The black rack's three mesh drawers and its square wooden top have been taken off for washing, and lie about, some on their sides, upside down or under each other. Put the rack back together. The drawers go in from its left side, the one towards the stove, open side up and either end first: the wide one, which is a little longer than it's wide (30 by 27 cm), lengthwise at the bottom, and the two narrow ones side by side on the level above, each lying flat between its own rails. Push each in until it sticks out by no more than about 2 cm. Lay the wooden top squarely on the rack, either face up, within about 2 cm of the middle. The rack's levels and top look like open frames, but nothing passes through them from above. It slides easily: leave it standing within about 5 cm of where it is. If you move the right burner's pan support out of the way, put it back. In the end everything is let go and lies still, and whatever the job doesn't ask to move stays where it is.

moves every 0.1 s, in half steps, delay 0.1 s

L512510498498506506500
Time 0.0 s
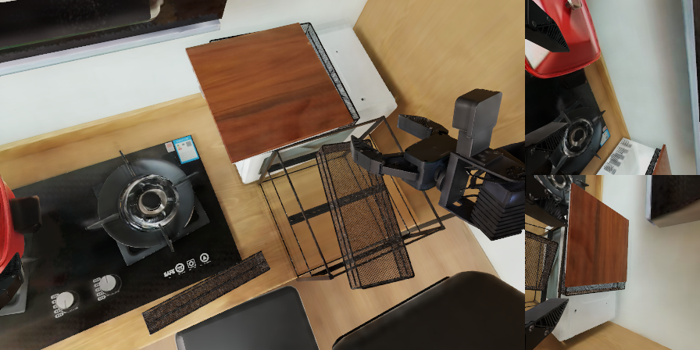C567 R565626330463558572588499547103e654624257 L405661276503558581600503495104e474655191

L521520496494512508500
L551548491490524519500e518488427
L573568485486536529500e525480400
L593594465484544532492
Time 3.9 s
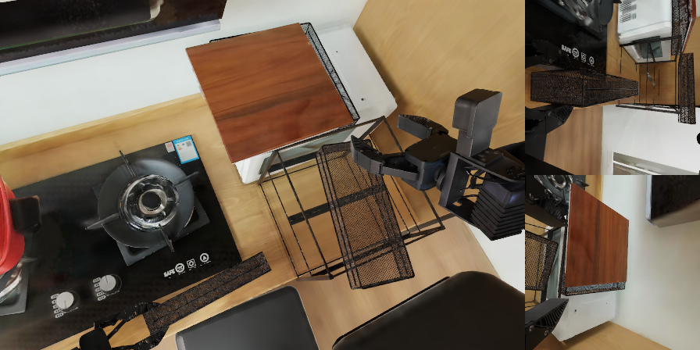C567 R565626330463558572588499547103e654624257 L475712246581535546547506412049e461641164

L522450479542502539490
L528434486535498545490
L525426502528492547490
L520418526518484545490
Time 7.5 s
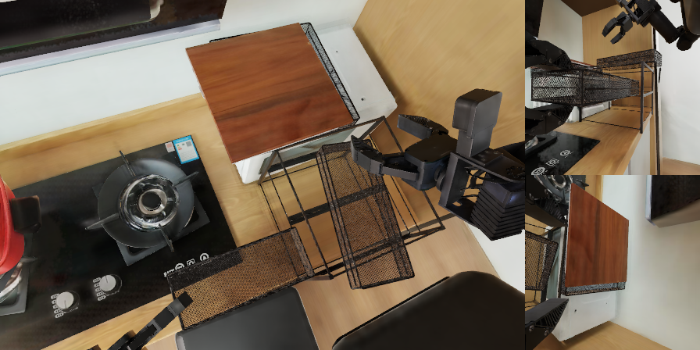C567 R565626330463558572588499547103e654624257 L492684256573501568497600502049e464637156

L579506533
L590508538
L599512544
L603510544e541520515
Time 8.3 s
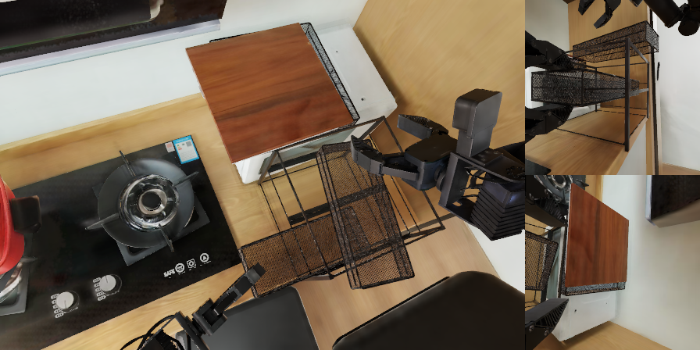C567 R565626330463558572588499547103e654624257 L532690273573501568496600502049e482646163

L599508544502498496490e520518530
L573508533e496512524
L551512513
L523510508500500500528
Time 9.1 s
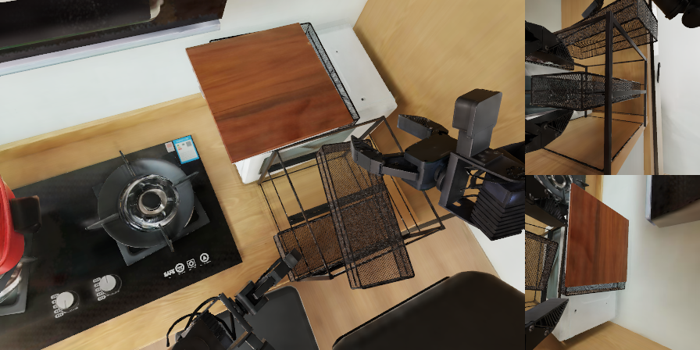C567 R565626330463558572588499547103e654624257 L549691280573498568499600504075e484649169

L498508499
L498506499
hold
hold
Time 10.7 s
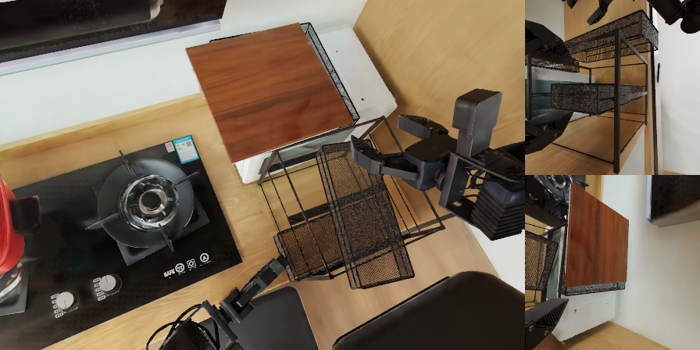C567 R565626330463558572588499547103e654624257 L541686277573500568498600503075e477646164

L550486521
L550490521
L541492517e505508515
L522496509e493504510
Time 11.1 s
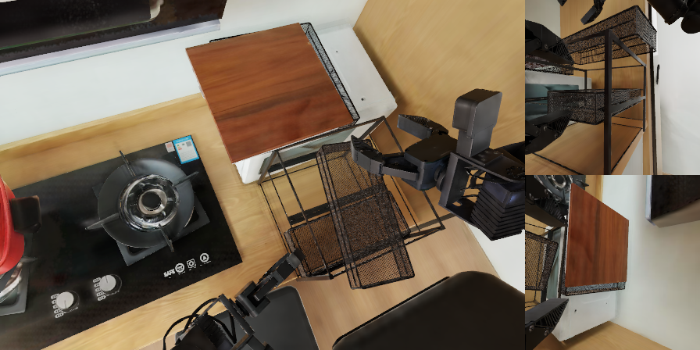C567 R565626330463558572588499547103e654624257 L549684280573499569498600503075e481648165

L509498499
hold
hold
hold
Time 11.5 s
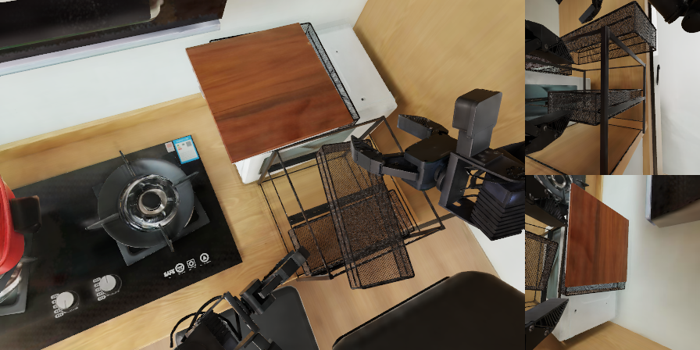C567 R565626330463558572588499547103e654624257 L551684281573499568498600503075e480648166

L485498494
L469498487
L461498484490502493500
L464494483482504486500
L474490485467508471500
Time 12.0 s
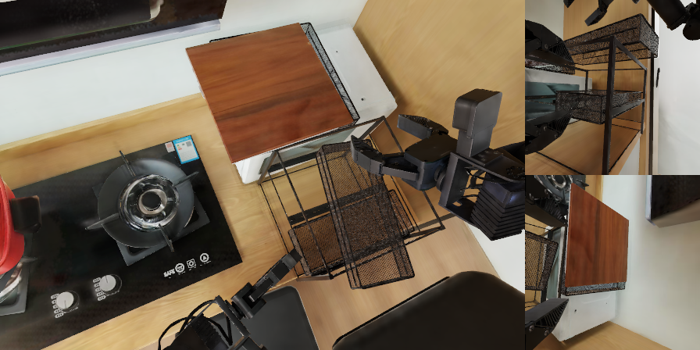C567 R565626330463558572588499547103e654624257 L545683278574499567505600496075e476647166

L483488484450512459500
L487484486446512453500
L491482481443510450500e477500512
L498484475441510449500
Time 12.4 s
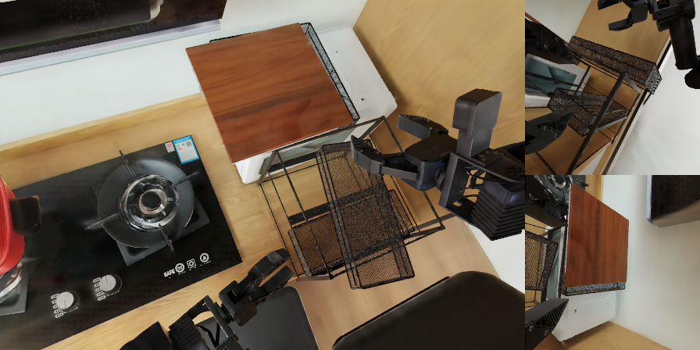C567 R565626330463558572588499547103e654624257 L542679275578498562533586462075e473647168

L507486468440512451500
L511488468439512450500
L514486467439512450500
L518484467438512452500
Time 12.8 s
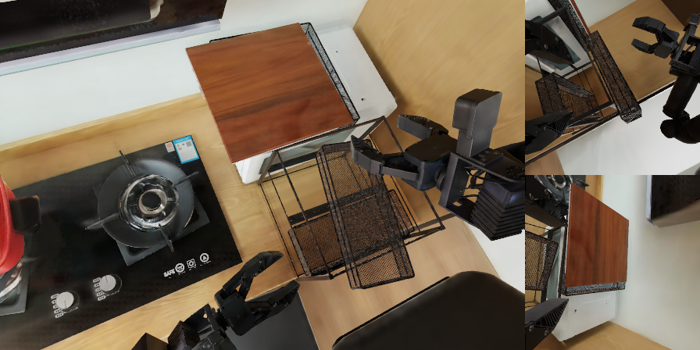C567 R565626330463558572588499547103e654624257 L542675271581494559555542428075e468645166

L520480467437512454500
L522478468434514455500
L521476470434514455500e485472468
L525470472435512458500e487472469
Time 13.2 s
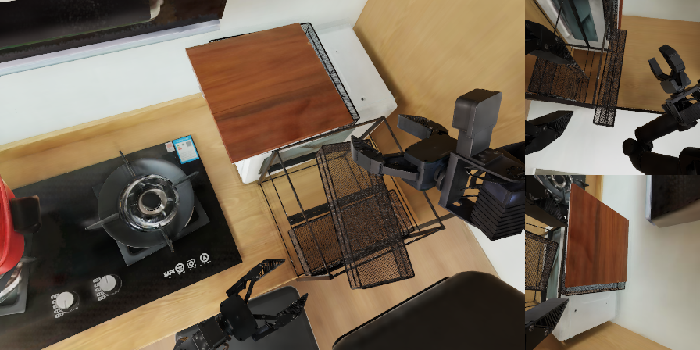C567 R565626330463558572588499547103e654624257 L545673266583493555553482417075e463640161

L524468475434508461500
L525466476432510465500
L527466477430512466500
L532462481432512467500
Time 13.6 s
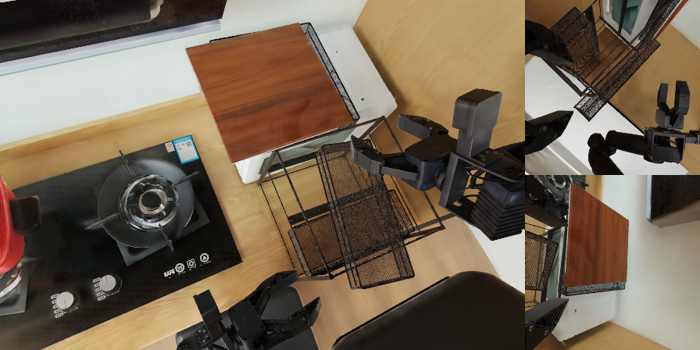C567 R565626330463558572588499547103e654624257 L551668261586497552534429439075e459636157

L535462484431512469500e507506503
L538462492436512471500e524520510
L538460503444508472500
L529470508462506482500
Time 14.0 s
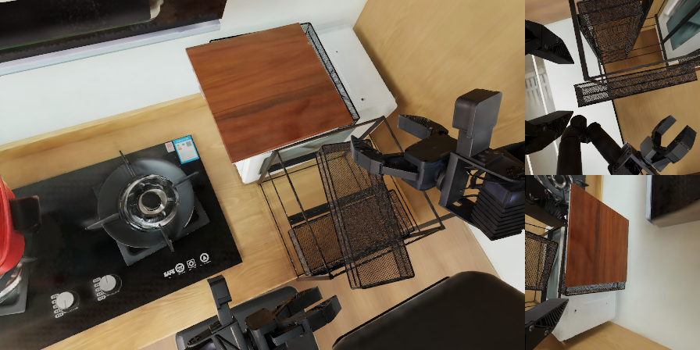C567 R565626330463558572588499547103e654624257 L559662256590501544510402483075e459637159

L518482510479504489500
L508492506490502493500
L503498503
hold
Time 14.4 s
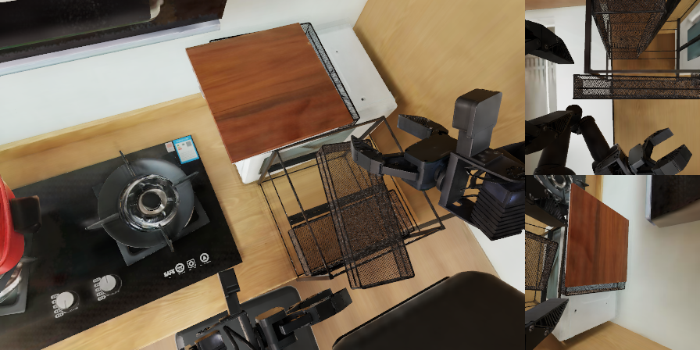C567 R565626330463558572588499547103e654624257 L562658257591501541502400498075e462640162

hold
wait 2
L517502507
L533502514
L553500524
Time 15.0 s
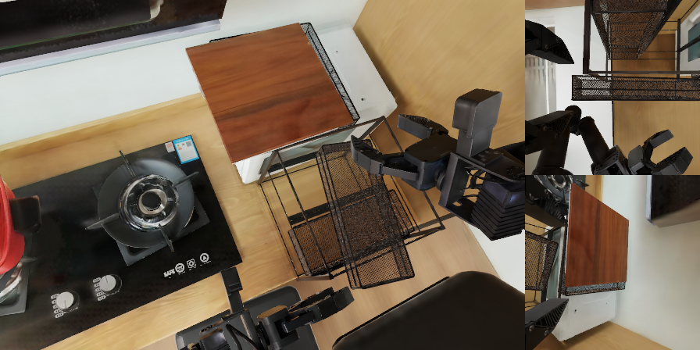C567 R565626330463558572588499547103e654624257 L565659258591501541502400498075e465642163

L565498532
L557494529503500499493
L543494522503500499493
L521498511503498499495
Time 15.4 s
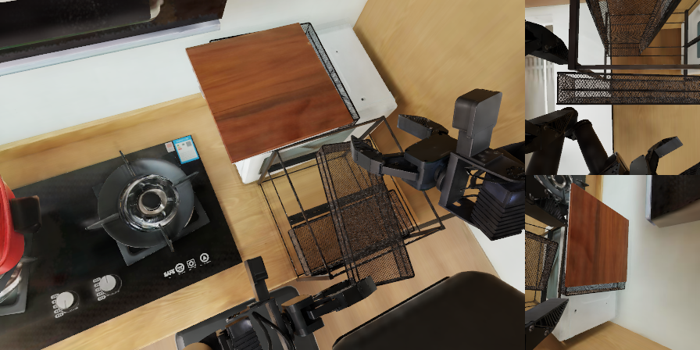C567 R565626330463558572588499547103e654624257 L576659263591501541502400497070e473647167

L507498505
hold
hold
hold
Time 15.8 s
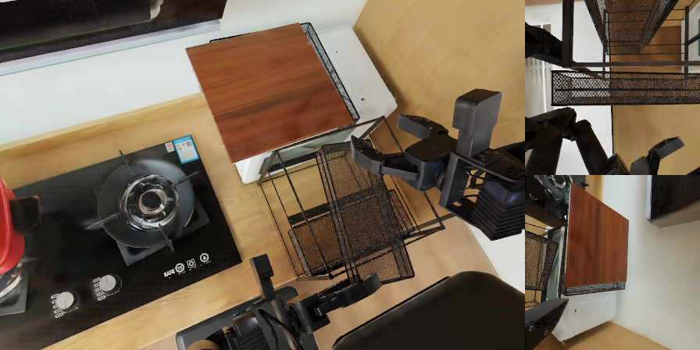C567 R565626330463558572588499547103e654624257 L577659264591500541502400497069e475648168

L499500502500500500460
L502500501500500500460
L502500501500500500460
L500500500499500502460
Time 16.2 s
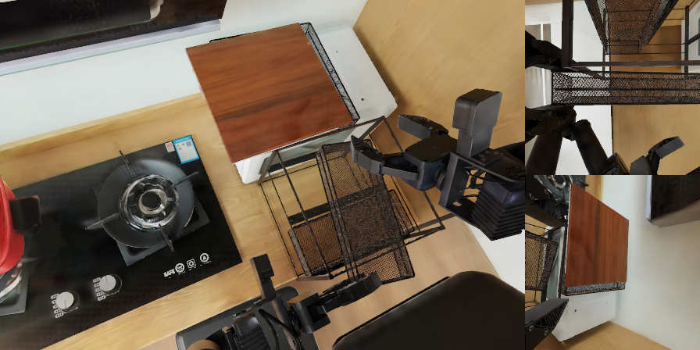C567 R565626330463558572588499547103e654624257 L578659264591500542501400497049e475648168

L496486498499500502460
L490470498500500500460
L481462494
L476462490
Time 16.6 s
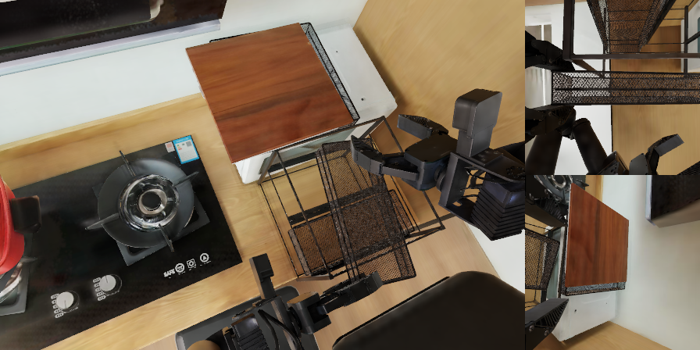C567 R565626330463558572588499547103e654624257 L576656264591501542502400497049e474647167

L483478493
L494490498
L498494499
L498494499
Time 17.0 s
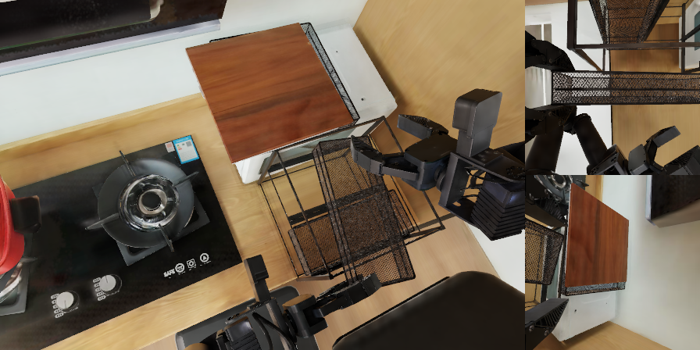C567 R565626330463558572588499547103e654624257 L574652263591501542502400497049e472646166

L500494500
L500496500
hold
hold
hold
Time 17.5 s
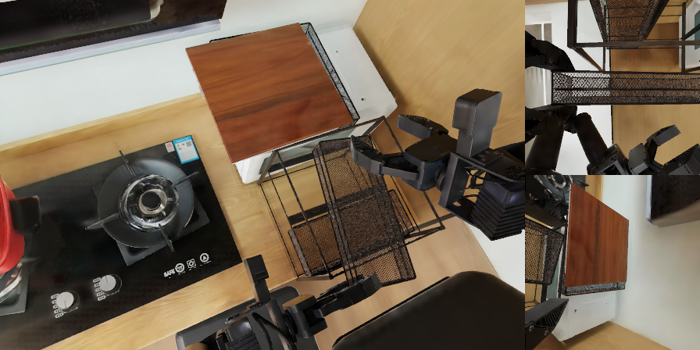C567 R565626330463558572588499547103e654624257 L574652263591500542502400497049e471645164

hold
L486500492503496497490
L472500484505490493490
L437512469510476487490
L409518457515466480490
L390526473520460484490
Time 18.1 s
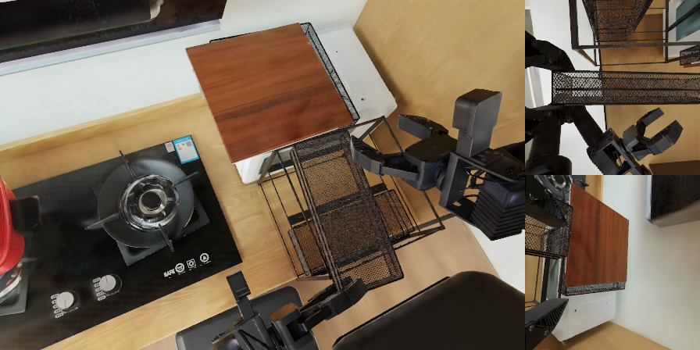C567 R565626330463558572588499547103e654624257 L564650260584487553493401487049e470639156

L378522501524454489490
L375512534524448504490
L380510553522446516490e566482467
L382508568517444531490e583490474
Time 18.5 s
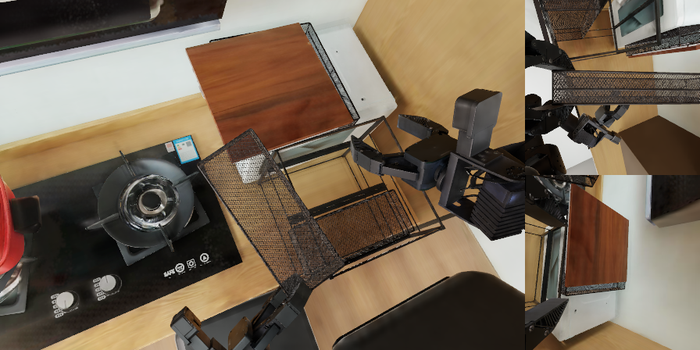C567 R565626330463558572588499547103e654624257 L538652264562472574499406465049e473629145

L384516579509438545490
L392512580507440555490
L399512579502442562490
L402512572503444564490
